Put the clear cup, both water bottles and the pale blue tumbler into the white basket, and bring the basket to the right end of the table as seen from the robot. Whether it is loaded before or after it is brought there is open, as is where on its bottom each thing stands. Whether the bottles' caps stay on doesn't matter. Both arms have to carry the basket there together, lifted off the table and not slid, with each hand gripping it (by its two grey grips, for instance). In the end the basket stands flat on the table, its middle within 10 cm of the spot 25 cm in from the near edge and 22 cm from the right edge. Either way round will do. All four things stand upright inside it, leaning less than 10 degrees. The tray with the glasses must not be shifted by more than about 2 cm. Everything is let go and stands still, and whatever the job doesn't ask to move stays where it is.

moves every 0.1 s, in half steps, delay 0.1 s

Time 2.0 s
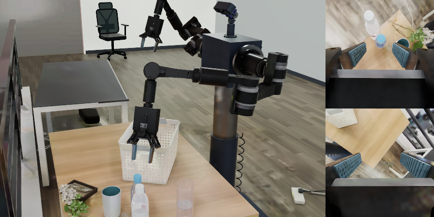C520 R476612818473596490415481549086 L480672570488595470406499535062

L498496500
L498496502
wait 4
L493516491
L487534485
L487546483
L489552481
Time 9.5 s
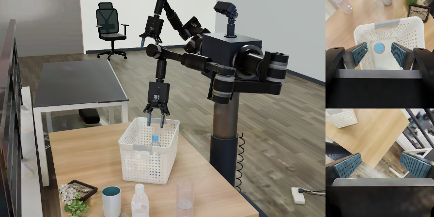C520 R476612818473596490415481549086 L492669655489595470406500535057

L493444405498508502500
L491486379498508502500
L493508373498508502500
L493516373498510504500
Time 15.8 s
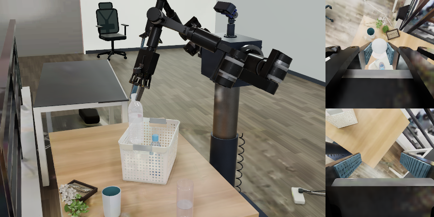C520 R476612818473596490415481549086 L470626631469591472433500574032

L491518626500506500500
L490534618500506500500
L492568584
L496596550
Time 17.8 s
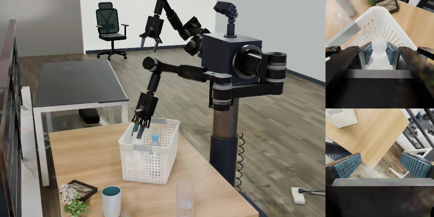C520 R476612818474596490415481549086 L468686661468591473436500577034

L500476500500500500521
L500454500500500500505
L497428482
L495410462
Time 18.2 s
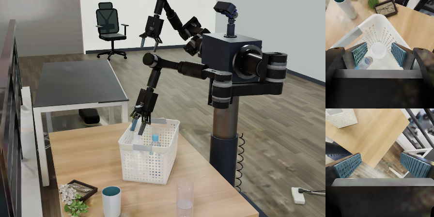C520 R476612818474596490415481549086 L468679660468591473436500577057

L490458419
L486508385502500502500
L487534375
L487544373502498502500
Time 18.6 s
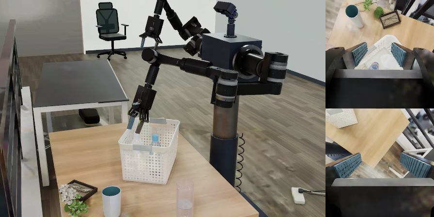C520 R476612818474596490415481549086 L466673642468591474436499577057

L487548377502498502495
L487546375502498502495
L489546379502498502494
L489546377
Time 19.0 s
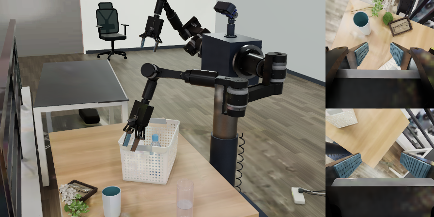C520 R476612818474596490415481549086 L463683616466591475436497577052

L489546381502500500500
L489546379
L488542387502498502500
L490540395
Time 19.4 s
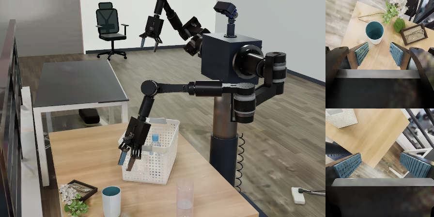C520 R476612818474596490415481549086 L460693590465591476436497577051

L494530421502500502495
L494522441502500500495
L498512472
L500502496
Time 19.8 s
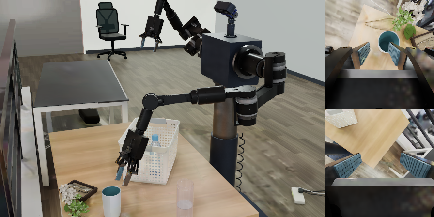C520 R476612818474596490415481549086 L458699574465591476436495577045

hold
hold
hold
L494518496
L489536491
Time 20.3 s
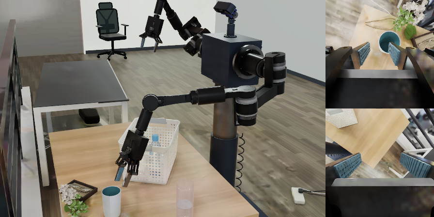C520 R476612818474596490415481549086 L458700574465591476436495577045

L485546489
L483550489
L484544493
L486534495
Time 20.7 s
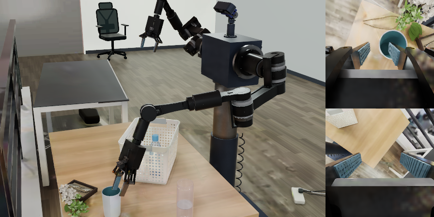C520 R476612818474596490415481549086 L455709571465591476436495577045

L488530493
L488530495
L492518497500500502495
L498504502500500502495
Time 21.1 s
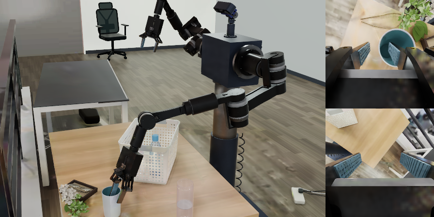C520 R476612818474596490415481549086 L452715570465591477436495577045

L500500500500500500490
L500500500500500500490
L500500500500500500490
L500500500500500500490
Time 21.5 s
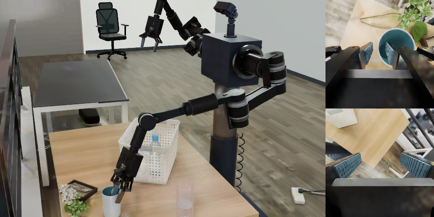C520 R476612818474596490415481549086 L452716570464590476436495577031

L500500502500500500490
L500500500500500500490
L500500498500500500491
L500500500500500500492
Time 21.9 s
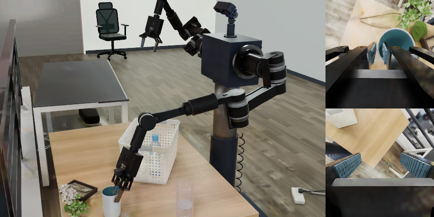C520 R476612818474596490415481549086 L452716570464590476436495577013

L500500500500500500494
L500500500500500500495
L500500500500500500495
L500500500500500500495
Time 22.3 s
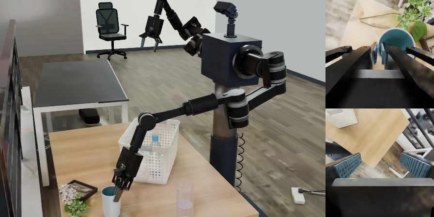C520 R476612818474596490415481549086 L452716570464590476436495577008

L500500500500500500505
hold
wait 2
L500478500
L500454500
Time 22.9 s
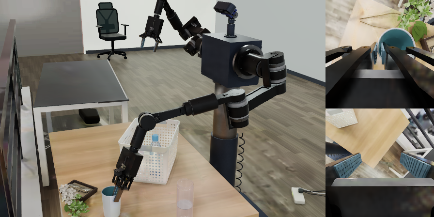C520 R476612818474596490415481549086 L452715570465591477436495577008

L503424514
L508402529
L512398553500504500500
L517402573
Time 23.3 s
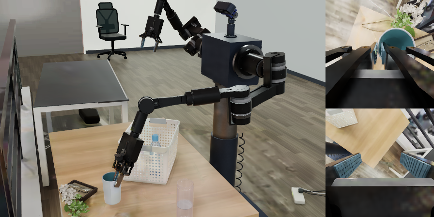C520 R476612818474596490415481549086 L453698576464591477436495577008

L520404578500504500500
L518402582500506500500
L518402582500506500500
L518404582
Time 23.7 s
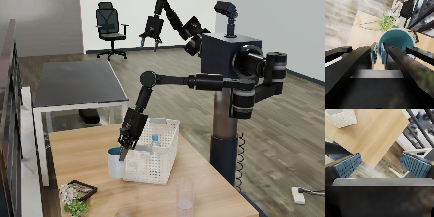C520 R476612818474596490415481549086 L457677593464591478439494579008

L520408588498506500500
L520410590498506500500
L521422598500506500500
L522434606500506500500
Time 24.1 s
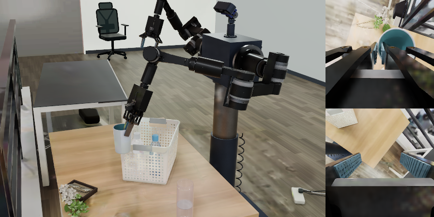C520 R476612818474596490415481549086 L462658612463591479441495581008

L526450616500506500500
L525462620500506500500
L527480624500506500500
L529492624
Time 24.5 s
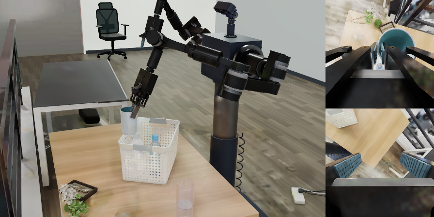C520 R476612818474596490415481549086 L467648637462591481444494583008

L529500628498506500500
L529502626498508500500
L529504626500506500500
L529506628500506500500
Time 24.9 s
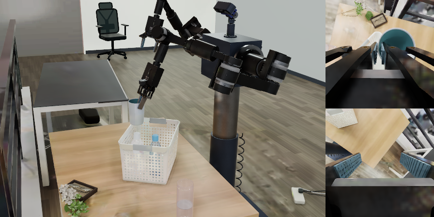C520 R476612818474596490415481549086 L473648664462591482447494585008

L526534612
L523562596500504500500
L514588559
L506606525
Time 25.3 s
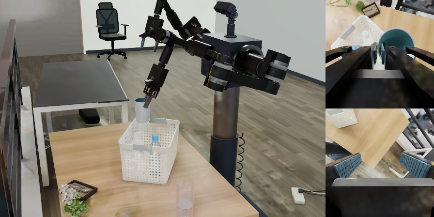C520 R476612818474596490415481549086 L479657686461591484450494586008

L503610508
L502610502
L502610500
L502610502
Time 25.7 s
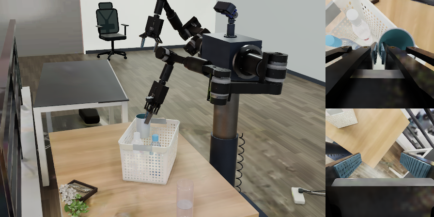C520 R476612818474596490415481549086 L479681687461591483450494586008

L502610500
L502610500
L502590500
L502570502
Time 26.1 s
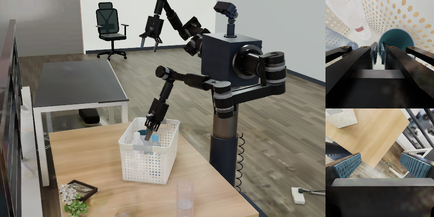C520 R476612818474596490415481549086 L479704688461591483450494586008

L502550502
L502538500
L500520500
L502506500
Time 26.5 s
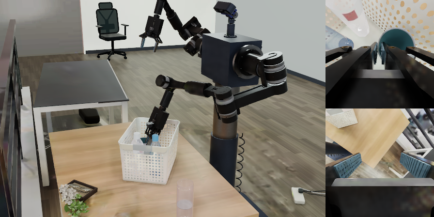C520 R476612818474596490415481549086 L479713688462591484450494586008

hold
hold
hold
L498498500498502500527
L500498500498502500527
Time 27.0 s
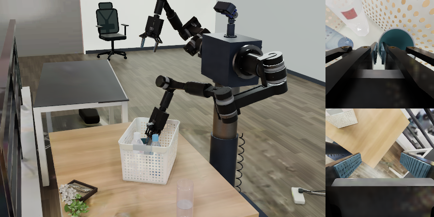C520 R476612818474596490415481549086 L479714688461591483450495586011

L500476502500500500521
L498452500
L500420498
L500398498
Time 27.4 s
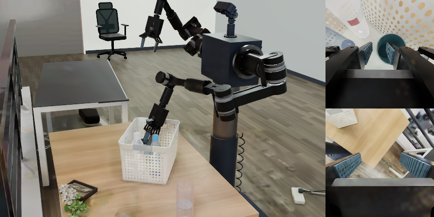C520 R476612818474596490415481549086 L479706688461591484450495587034

L498382498
L498372500
L506376476500500498500
L515382457
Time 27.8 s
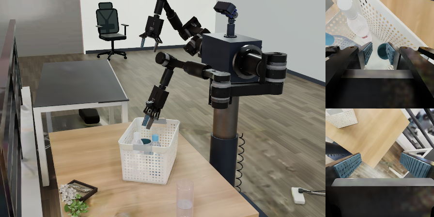C520 R476612818474596490415481549086 L479681687462591484450495587034

L528428420502496496508
L538466390505496492508
L545490377505496490512
L545502375505494492508
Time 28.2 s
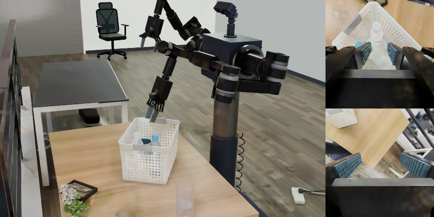C520 R476612818474596490415481549086 L486668669466593485448495586040

L543506373505494492511
L545508377505494490508
L545508377505494490511
L547508377503494492508
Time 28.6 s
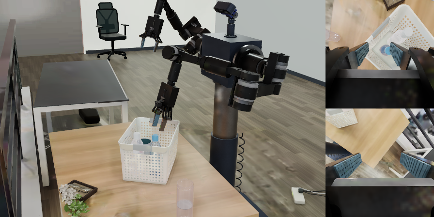C520 R476612818474596490415481549086 L496669643473595487445495584052

L547508377505494492511
L547508375505494490507
L547508375505494490510
L547508379505494492508
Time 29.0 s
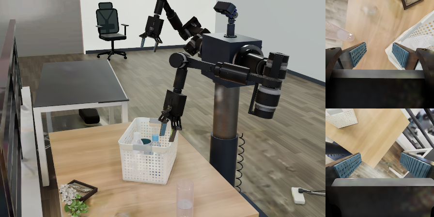C520 R476612818474596490415481549086 L506671617479597490442497582062

L547508377505492492511
L549508377505494490508
L549508379505494490511
L547508377505494490508
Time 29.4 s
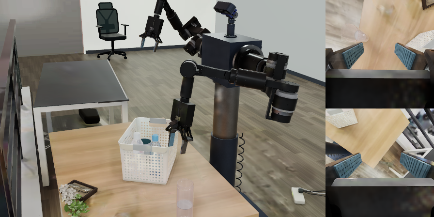C520 R476612818474596490415481549086 L516673591486599492440498580073

L542520391505494490510
L537530402505494492507
L522540441502496494506
L508548474502496494500
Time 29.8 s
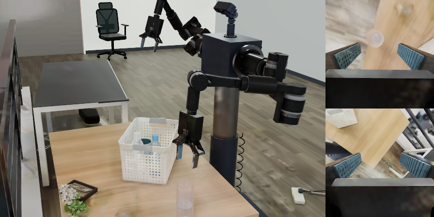C520 R476612818474596490415481549086 L525678569493600495436499577082

L501528492
L500506500
hold
hold
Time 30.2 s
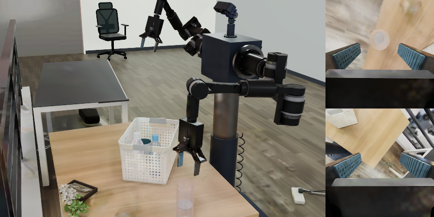C520 R476612818474596490415481549086 L526683567495600496435500576083

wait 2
L496520496
L490538493
L490548493
L492554493
L494548496
